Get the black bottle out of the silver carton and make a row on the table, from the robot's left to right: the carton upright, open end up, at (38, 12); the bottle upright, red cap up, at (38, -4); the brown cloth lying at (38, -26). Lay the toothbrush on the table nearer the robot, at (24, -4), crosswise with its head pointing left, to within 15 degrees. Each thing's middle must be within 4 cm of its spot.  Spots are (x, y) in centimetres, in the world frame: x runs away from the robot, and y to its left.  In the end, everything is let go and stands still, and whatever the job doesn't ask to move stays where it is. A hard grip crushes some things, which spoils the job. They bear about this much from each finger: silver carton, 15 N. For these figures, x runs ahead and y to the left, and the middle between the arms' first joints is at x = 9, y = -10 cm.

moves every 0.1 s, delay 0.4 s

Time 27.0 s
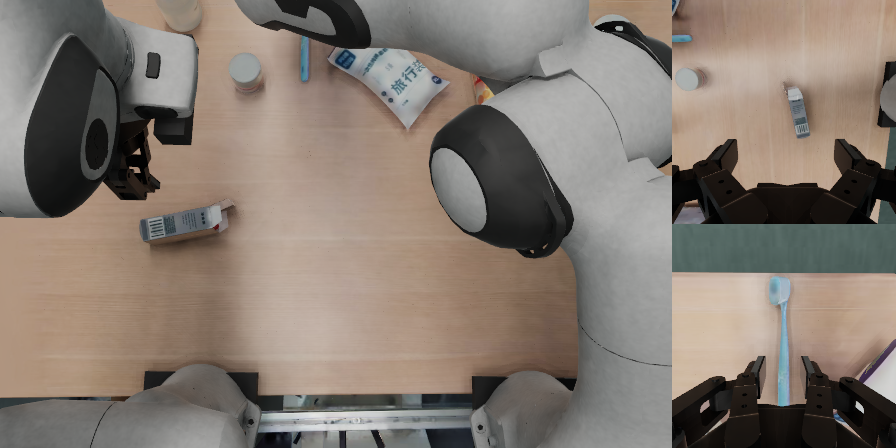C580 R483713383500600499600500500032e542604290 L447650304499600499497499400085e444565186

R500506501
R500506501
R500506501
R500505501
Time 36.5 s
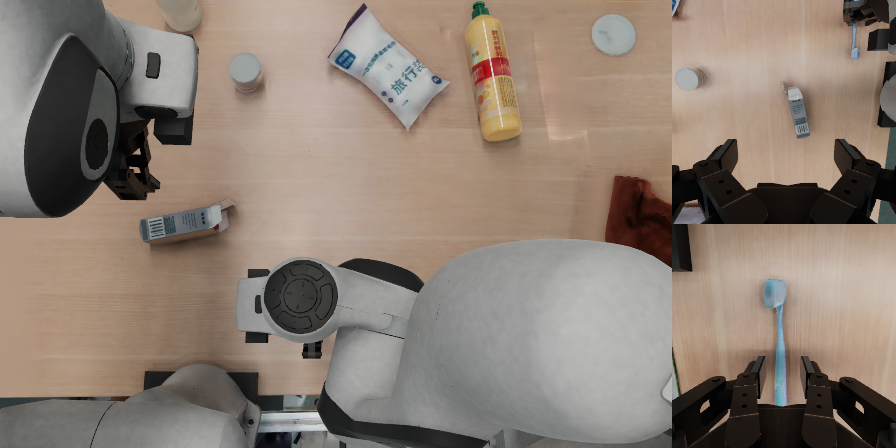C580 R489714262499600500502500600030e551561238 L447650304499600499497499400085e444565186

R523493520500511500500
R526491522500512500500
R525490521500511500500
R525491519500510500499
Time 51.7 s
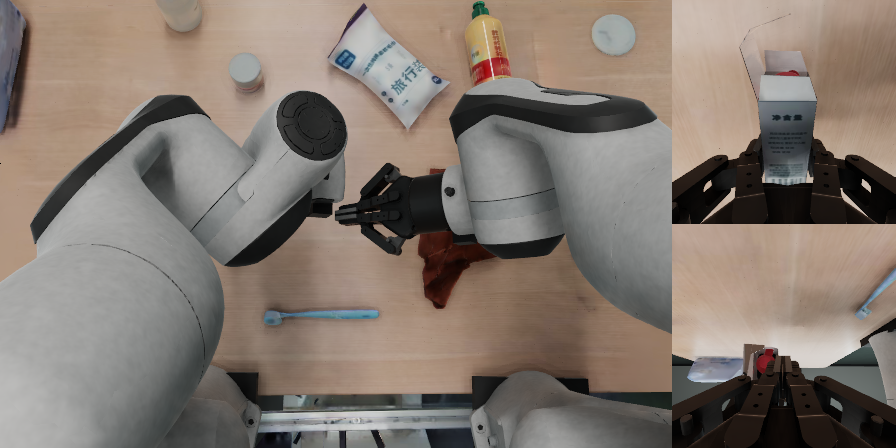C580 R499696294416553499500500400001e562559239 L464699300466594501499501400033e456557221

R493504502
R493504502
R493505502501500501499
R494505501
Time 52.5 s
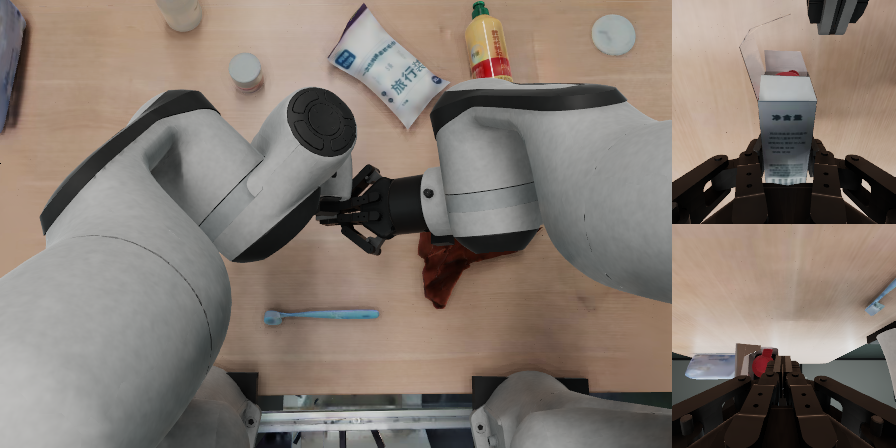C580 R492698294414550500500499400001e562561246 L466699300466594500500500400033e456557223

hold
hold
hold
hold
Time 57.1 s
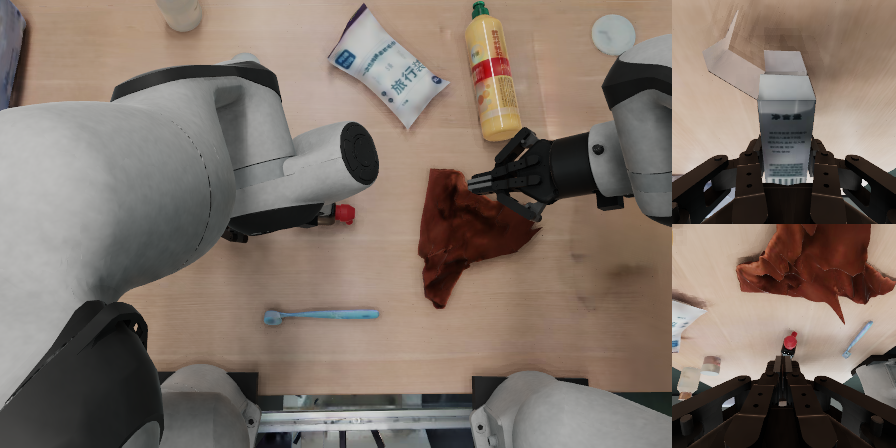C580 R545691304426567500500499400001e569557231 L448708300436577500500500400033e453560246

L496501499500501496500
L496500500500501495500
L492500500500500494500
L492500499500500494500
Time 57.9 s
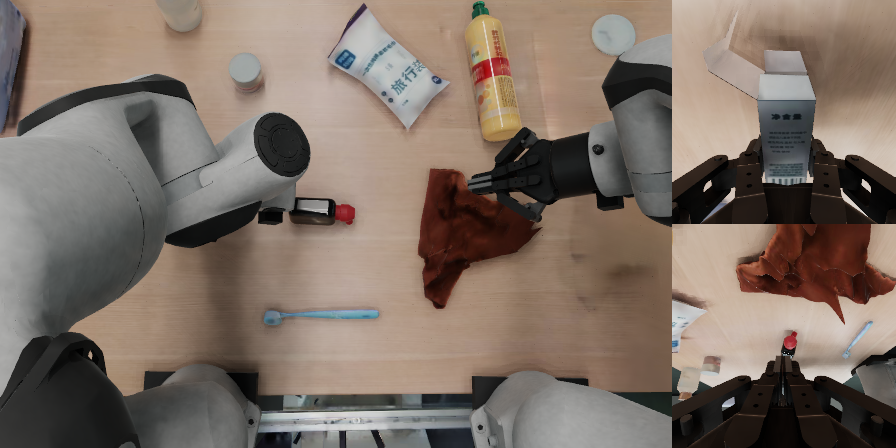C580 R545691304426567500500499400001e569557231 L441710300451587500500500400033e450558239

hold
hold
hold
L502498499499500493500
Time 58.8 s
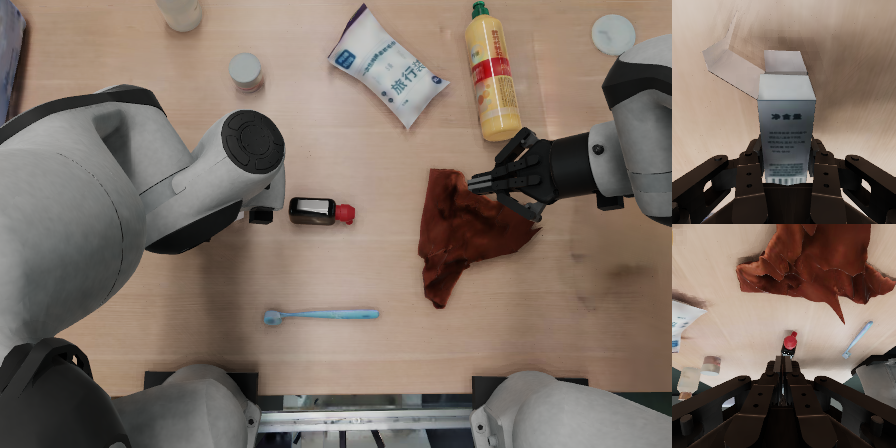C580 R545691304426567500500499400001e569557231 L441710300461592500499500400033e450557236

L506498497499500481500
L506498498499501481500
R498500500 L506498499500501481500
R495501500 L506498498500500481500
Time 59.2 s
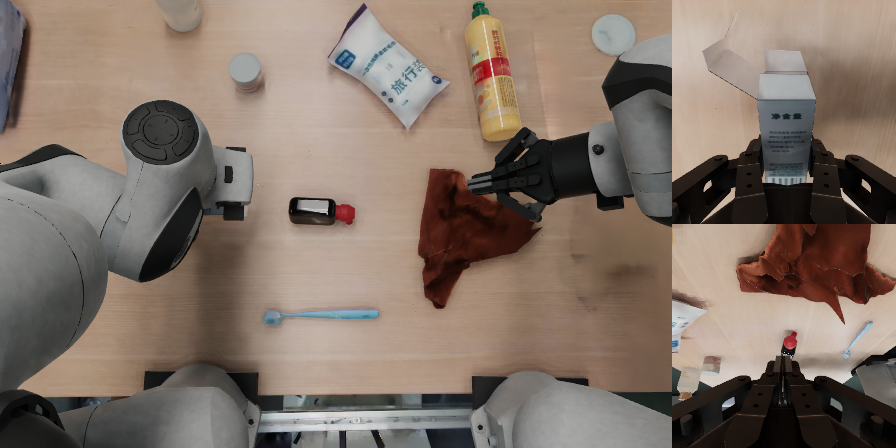C580 R545691304426567500500499400001e569557231 L443708299486599500500500400033e448557230

R487504499500501501540 L506498499500500481500
R481507499500501501540 L505499500499501482500
R473511498500501500540 L505500500499500482500
R468511499500501500540 L504501500500500482500
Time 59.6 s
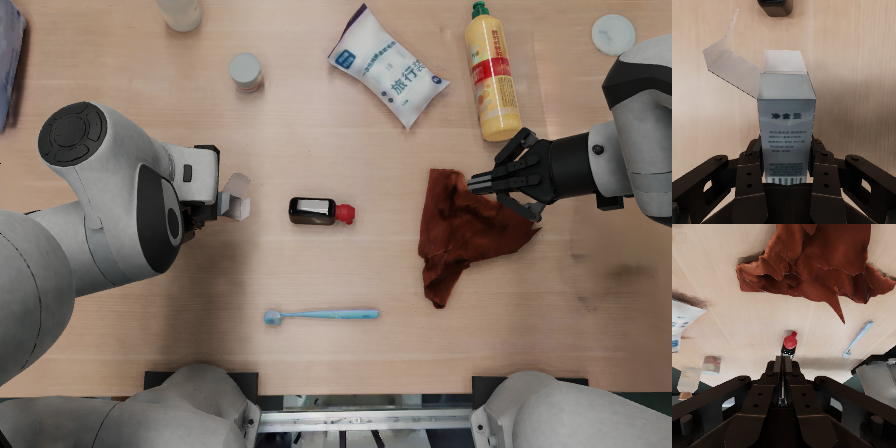C580 R545691304426567500500499400001e569557231 L445708298513599500500500400033e442556228

R480507499501501500540 L502501501501500489500
R481507499501502500540 L502501501500500490500
R476509500500502501535 L505501500499501487500
R475509498500500500526 L501501501500500489500
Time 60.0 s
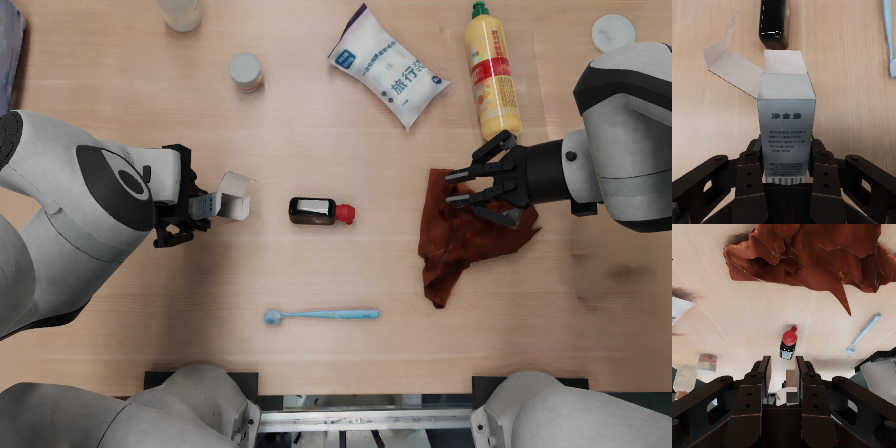C580 R536693303425566500499499400027e568557233 L447707297539592499500500400033e438557230

R475510499500501499517 L499501502500500490500
R474508501501503501508 L504500499500500486500
R476509498 L501502500500500488500
R476510499 L498503501500500490500
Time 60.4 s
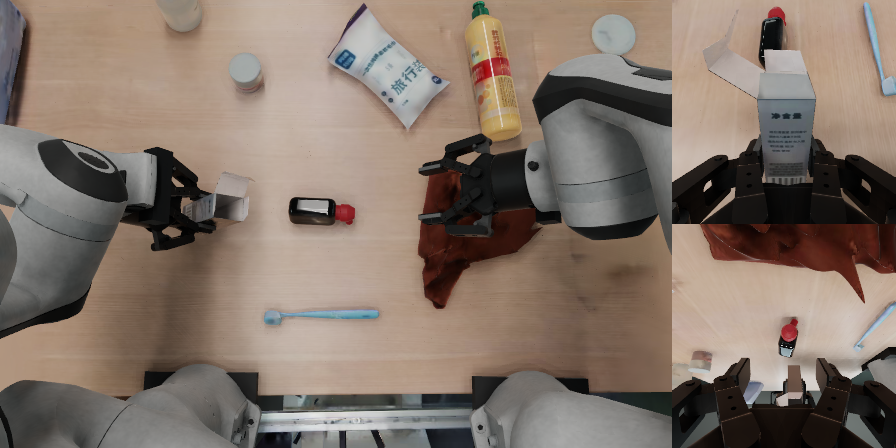C580 R526697301424565502497499400064e567557235 L449707297555584500500500400033e437558235

R474508502501502500500 L505500501500500486500
R475508499 L500501500500500488500
R478508498500501500500 L497504501500500491500
R482505502 L503501502500500491500
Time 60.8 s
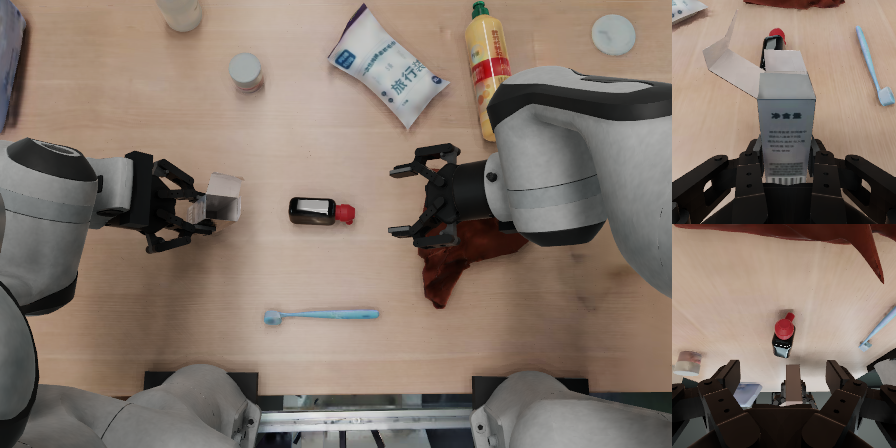C580 R516700300423564503495499400076e565558240 L450708296568574500500500400033e438559245

R479508499 L502502500500500490500
R484507499 L499504500500500493500
R493502502 L501504501500500489500
L502505500500500484500
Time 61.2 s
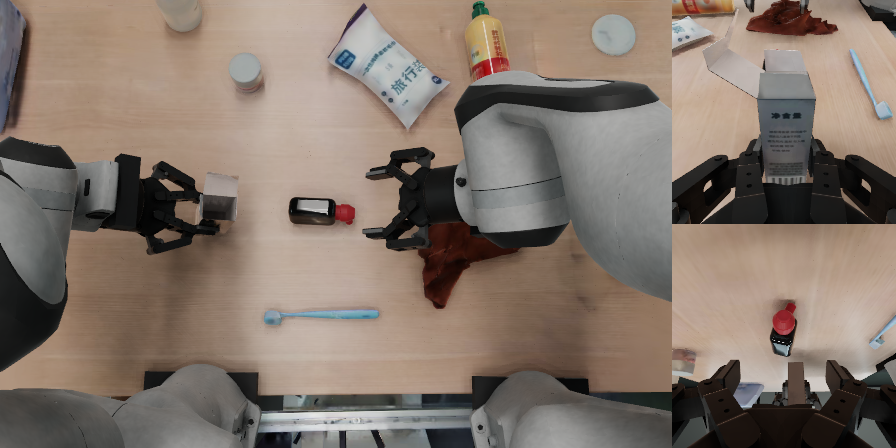C580 R507703300423563505493500400076e563560244 L451708296579561499500500400033e439563255

L500510500500500484500
L500511502500500489500
L502505503500500494500
L500504502
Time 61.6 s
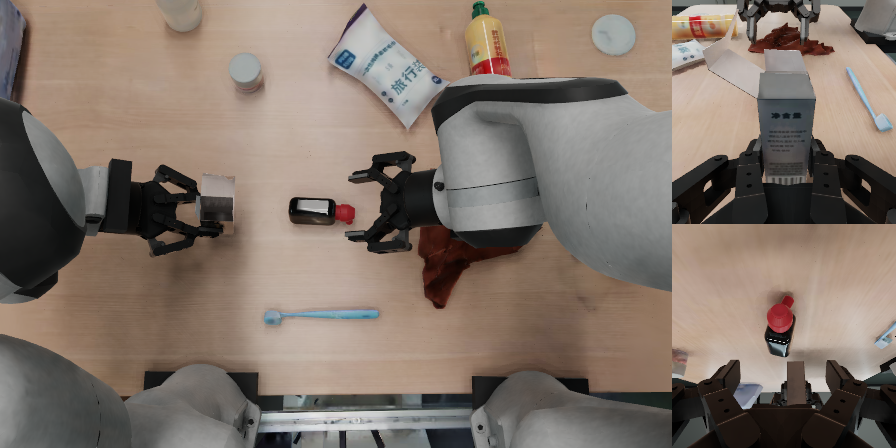C580 R501705299423563505493499400076e562561248 L453708295588548499500500400033e438568265

L499506501
L499508500
L499509501
L499505501
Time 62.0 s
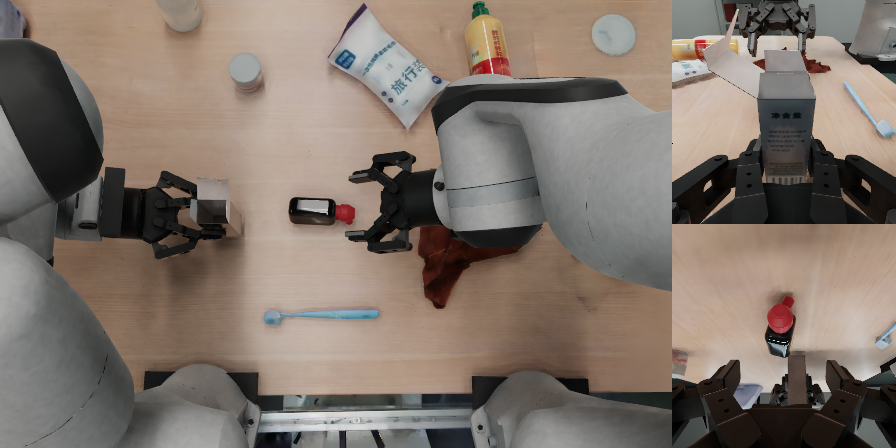C580 R501705299423563505493500400076e562561248 L453711295594535499499499400033e435578278

L499502501
L499502501
L499502501
L499502501
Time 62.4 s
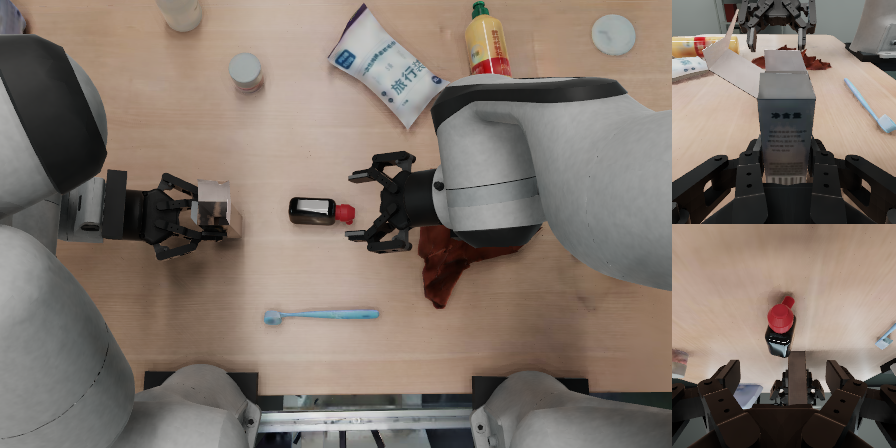C580 R501705299423563505493500400076e562561248 L453714295594535499499499400033e435580280

L499502501
L499502501
L499502501
R491509501 L499502501500500500519
R482519503 L499502501500500500519
R478524503 L500501500500500499516
R481521504 L502498499500500499508
R485514504 L491492500
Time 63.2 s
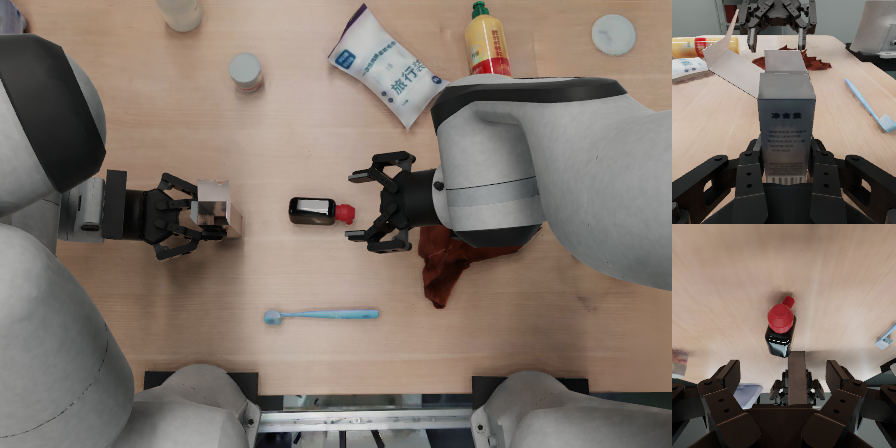C580 R501705299423563505493500400076e562562250 L453714295594535499499500400035e434580280

R485513502 L482487500
R486513502 L473480500
R488513502 L471478500500500500500
R492508502 L482485500
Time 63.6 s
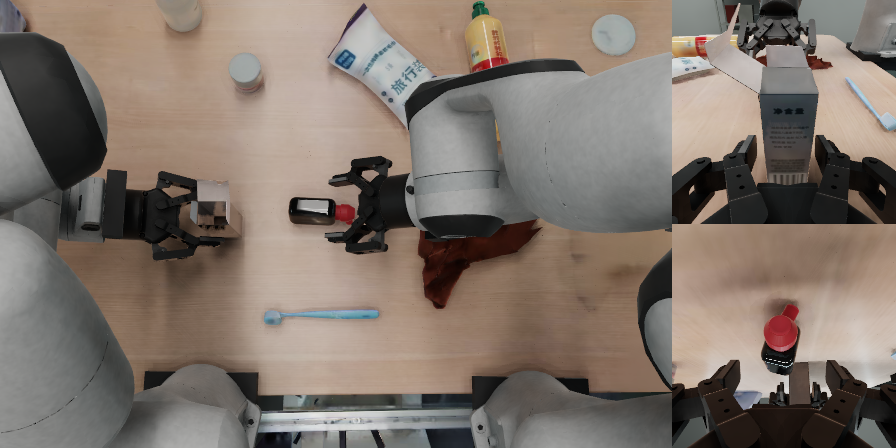C580 R493714300423563505493499400076e561568262 L452714296594535500500500400052e434581280

R498502501 L483484502499501503500
L479482502499501505500
L477480503500501505500
L478479502500500506500
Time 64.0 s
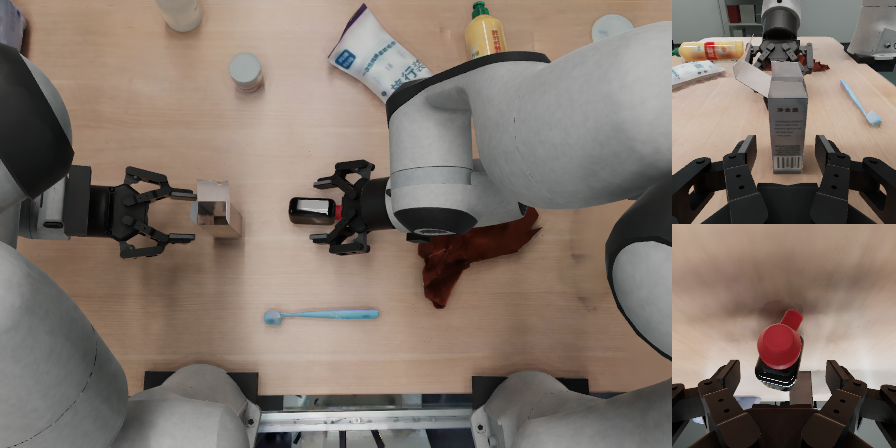C580 R487719300423563505493499400076e560572268 L442707296594535501500501400053e430577276

L480482502499501507500
L479480504500501507500
L487487501500500504500
L490493499499500503500
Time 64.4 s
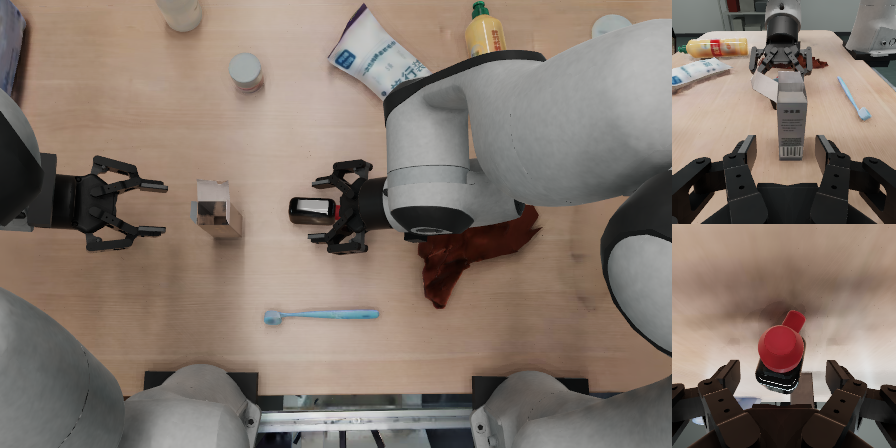C580 R487719301423563505493500400076e559573269 L433701297591542500500501400053e430571268

L492493500499501504500
L489489502499501504500
L491489501500500503500
L494494499
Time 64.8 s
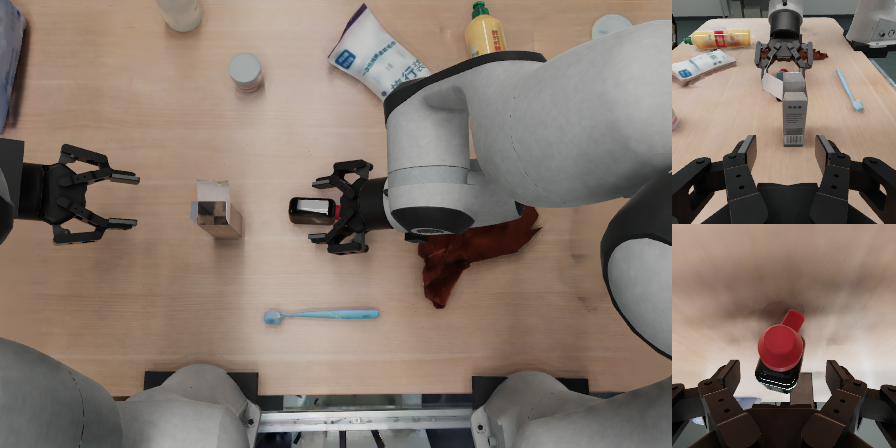C580 R487719301423563505493500400076e559572269 L426694298587549501500501400053e430566260

L495495499499500502500
L495495500
L494494500500501502500
L495495500
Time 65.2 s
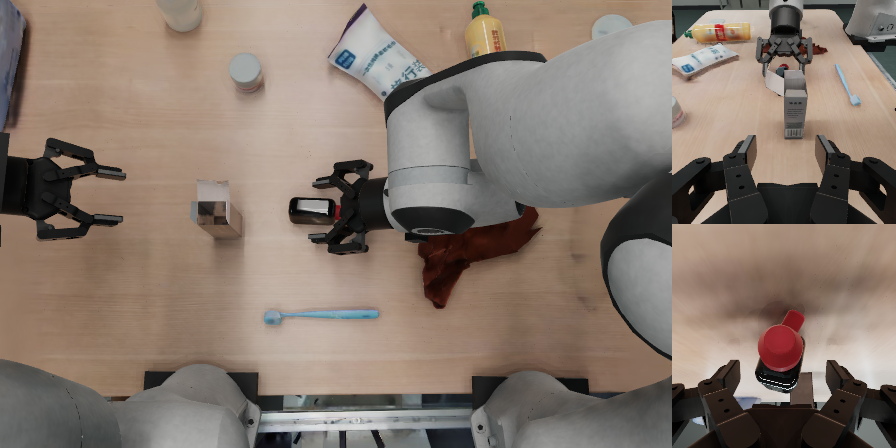C580 R487719301423563505493500400076e559572269 L422691299585553500500501400053e430565256

L497496500499500501500
R500500500500501501460 L499497499
R500500500500501501460 L500498498
R500501500500500500460 L500499498
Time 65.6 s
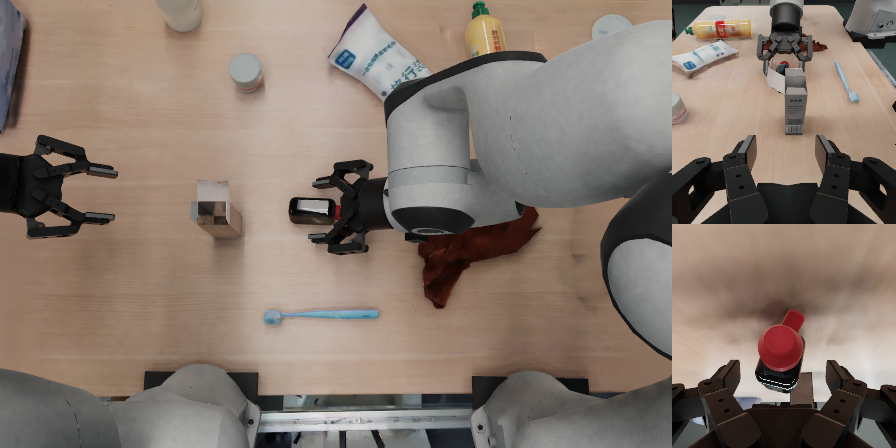C580 R487719301423563505493500400076e559572269 L419689300583555500500501400053e430564254

R499501501500500500460
R499500501500500500460
R500501500500500500460
R500501500500500500466
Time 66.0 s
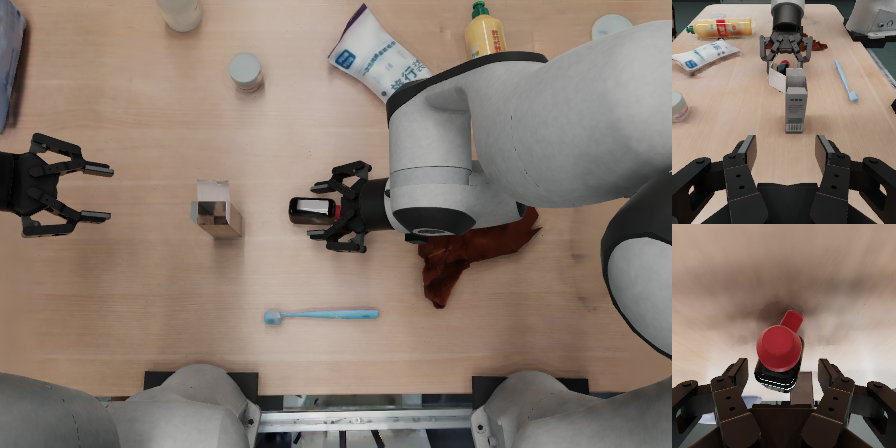C580 R487719300422563505493499400058e559572269 L418689300583556500500500400053e430563253

R500501500500500500471
R500501500500500500471
R500501500500500500471
hold
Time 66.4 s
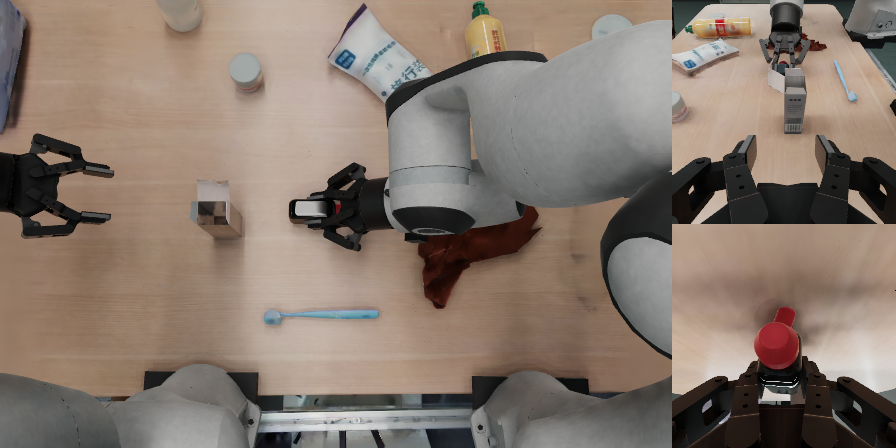C580 R487719301422563505493500400029e559572269 L419689299583556500500500400053e430563253

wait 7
R502491500500497494490
R503480499499494487490
R502477499500493483490
R499483496501493484490
R503496494500493485490
R505498498501492485490
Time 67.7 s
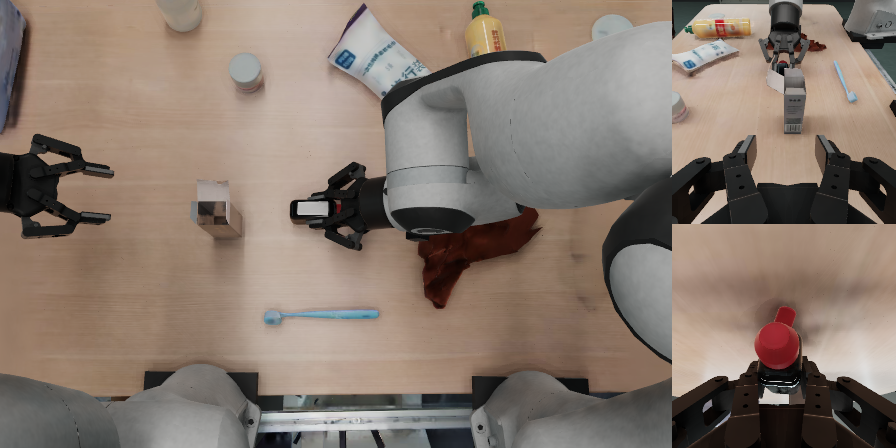C580 R488718301426567503496500400029e559571267 L419688299583556500500500400053e430563253

R503494499502492484490
R501494496502493483490
R502495495501493483490
R504495498502493484490
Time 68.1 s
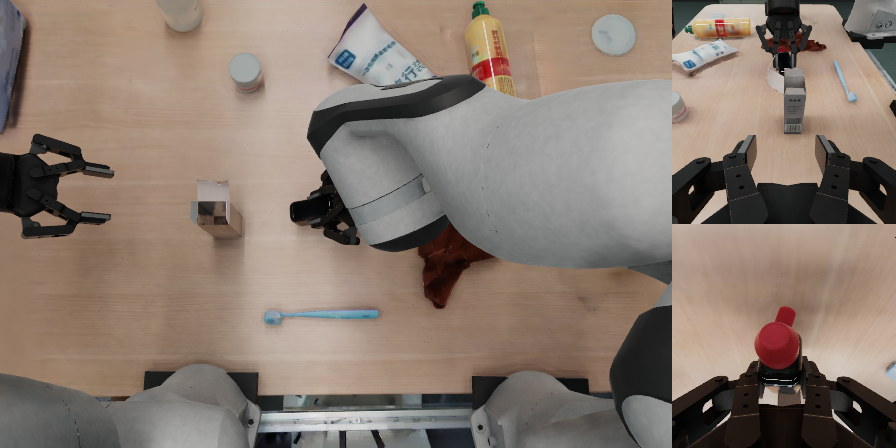C580 R489713300444583498507502400029e555565256 L419688299583556500500500400053e430563253

R506496499502493484490
R505496498503494483490
R505496497503494483490
R505496498504493483490
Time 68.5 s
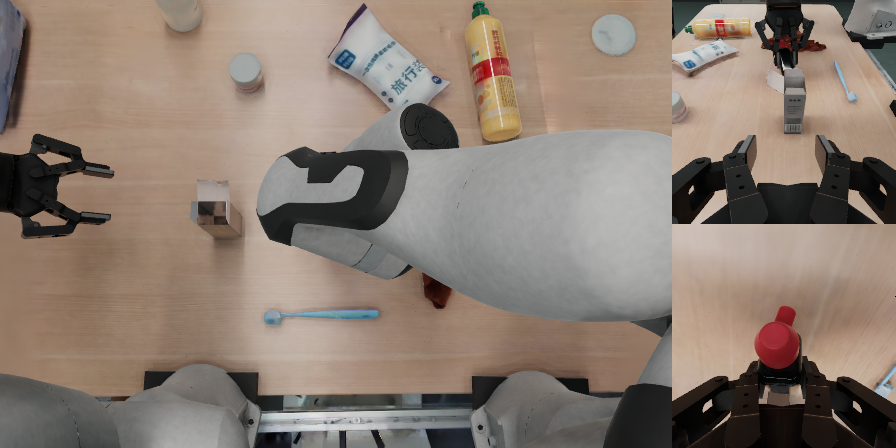C580 R489711299465593496520503402029e552564250 L419688299583556500500500400053e430563253

R505496499505493483490
R504497500506494484490
R504498500506494484490
R503499500506493484490
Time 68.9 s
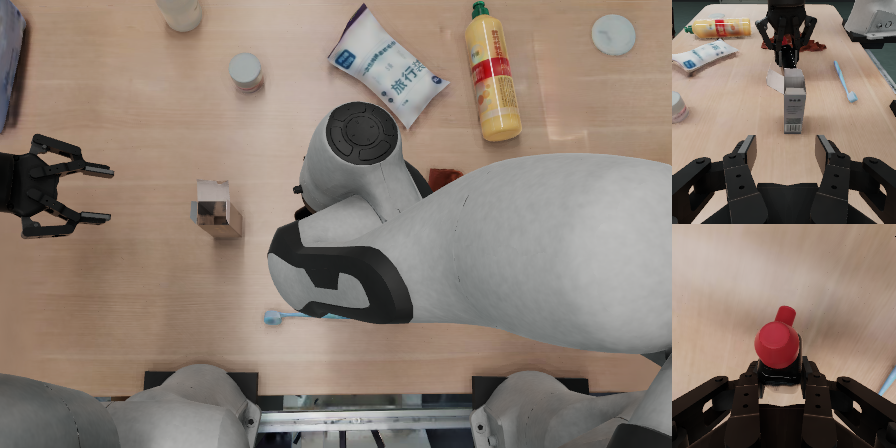C580 R490710298487599499531503405029e550562246 L419688299583556500500500400053e430563253

R503499501507493485490
R503499500508494485490
R504500500509494485490
R503500501509493485490
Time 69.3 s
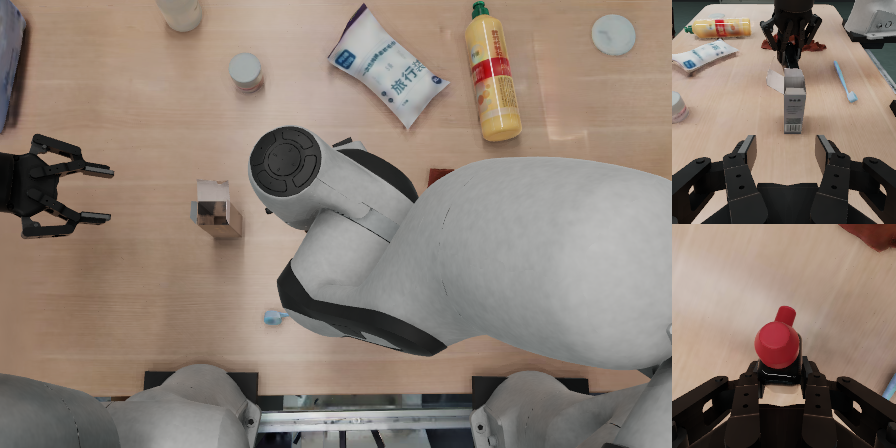C580 R491709297510599507542502409029e548563244 L419688299583556500500500400053e430563253

R503500501509493486490
R503500501509494486490
R502499501509494486490
R502500501508493486490
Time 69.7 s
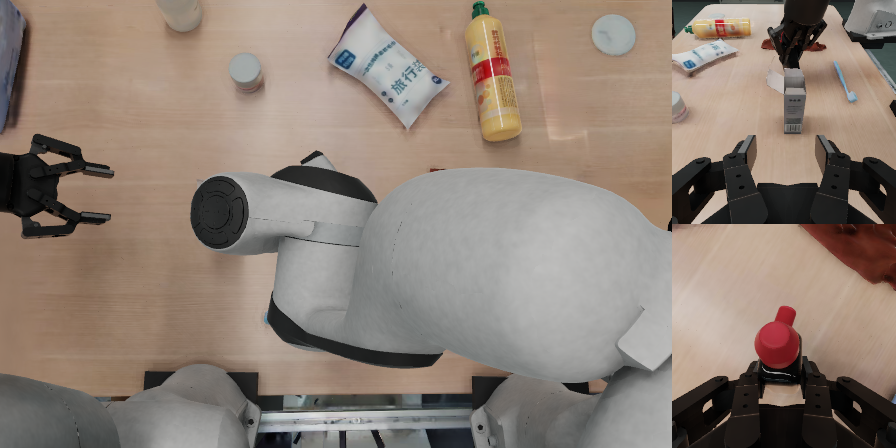C580 R492709296529594520553502415029e543564244 L419688299583556500500500400053e430563253

R502502501505496492490
R501504502503499497490
R502504504
R501504503502500499490
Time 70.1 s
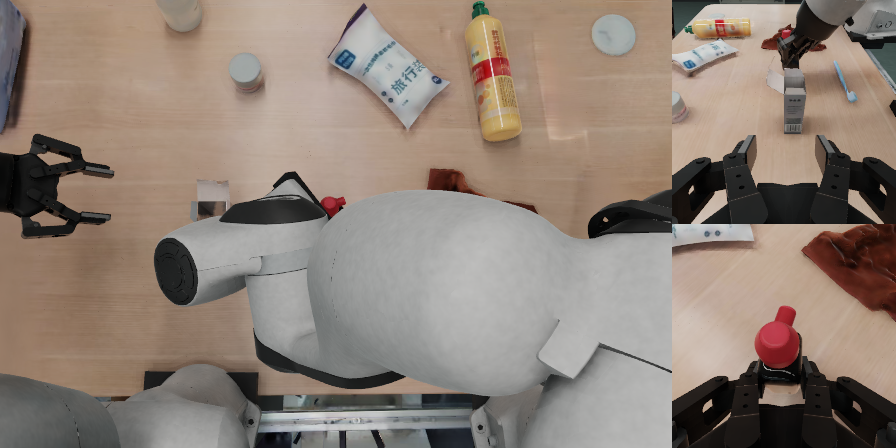C580 R493710296544583535562500421029e537567245 L419688299583556500500500400053e430563253

hold
R500498501
R500496502
R501497502
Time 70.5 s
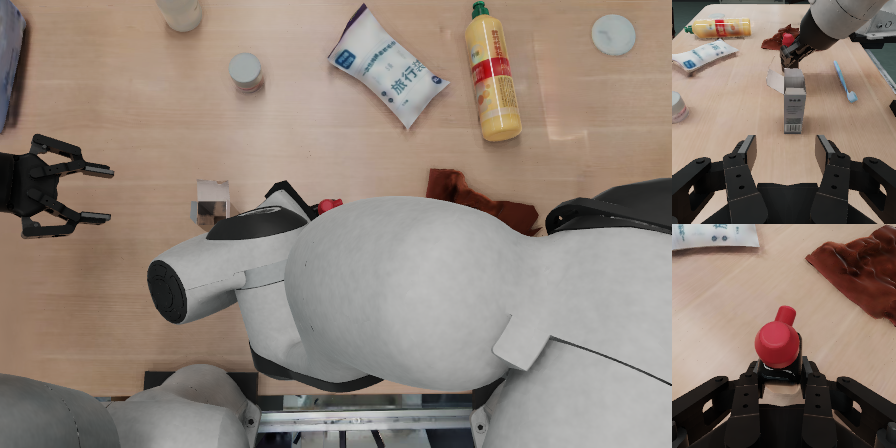C580 R494712296547579538564499423029e534569246 L419688299583556500500500400053e430563253

R501497501
R502497501
R501498501
hold
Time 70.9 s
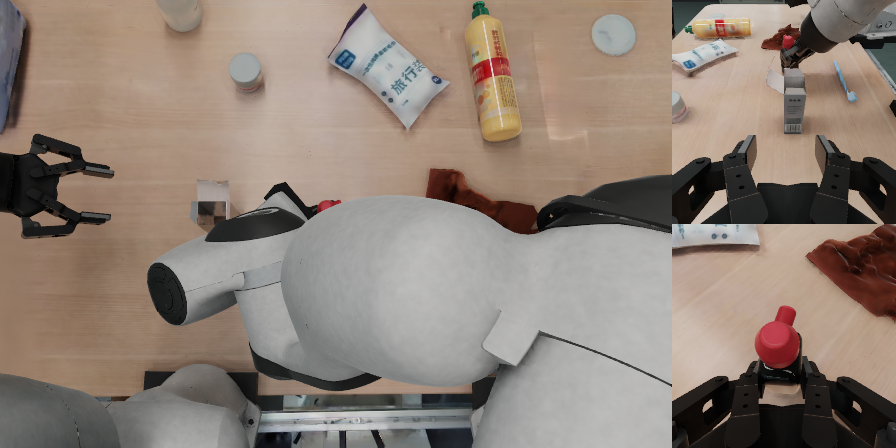C580 R493713296548579539564499423029e533570246 L419688299583556500500500400053e430563253

hold
hold
hold
R500502500
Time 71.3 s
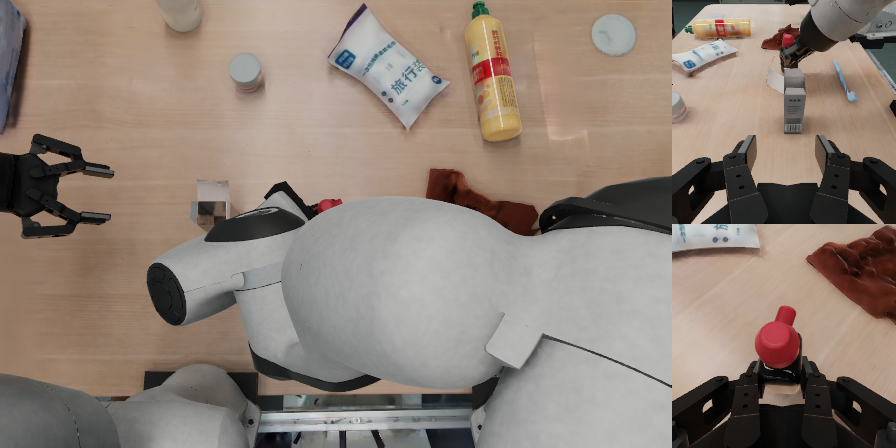C580 R494712296548579539564500423029e533570246 L419688299583556500500500400053e430563253

R500504500
R500506500
R499506500
R499505501
R498505501
R499506501
R499506500
R499506500
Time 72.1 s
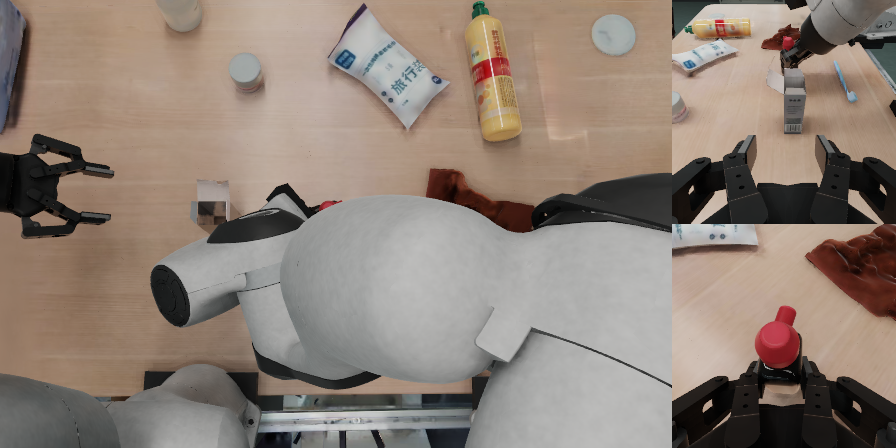C580 R494714296548578539564500423029e532570247 L419688299583556500500500400053e430563253

R500500500
hold
hold
hold
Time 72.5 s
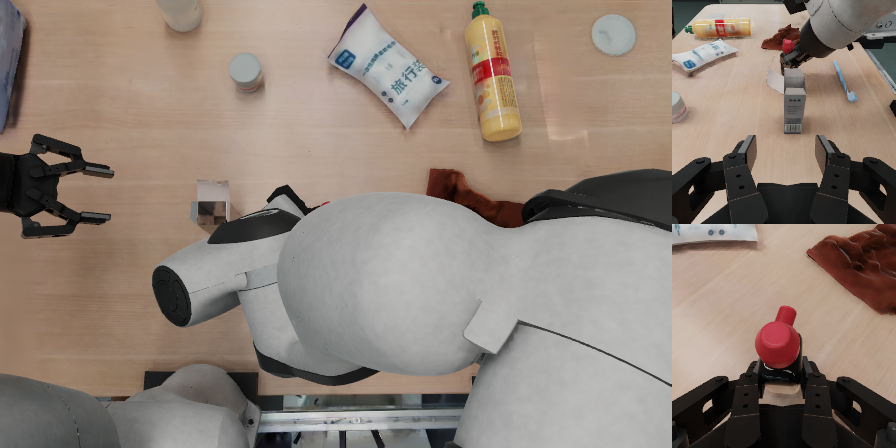C580 R494716296548578540564500423029e531571248 L419688299583556500500500400053e430563253

R500500500500500500535
R500500500500500500535
R500500500500500500535
R500500500500500500526
R500500500500500500517
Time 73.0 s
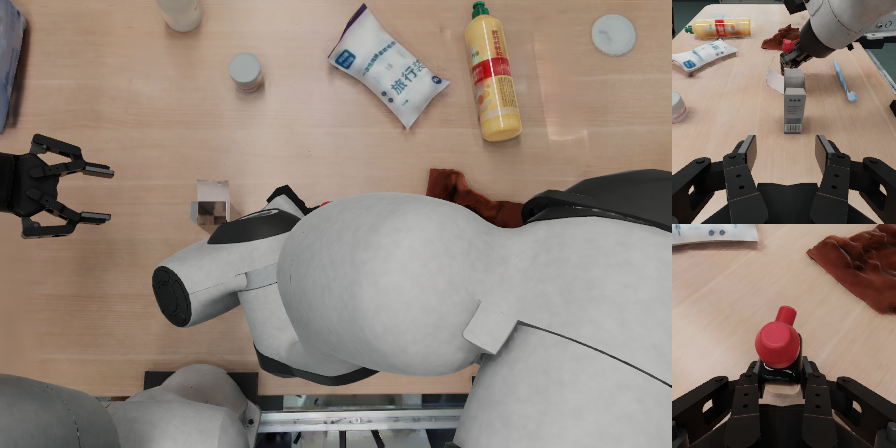C580 R494716296548578540564500423029e531571248 L419688299583556500500500400053e430563253

R500500500500500500508
hold
hold
hold
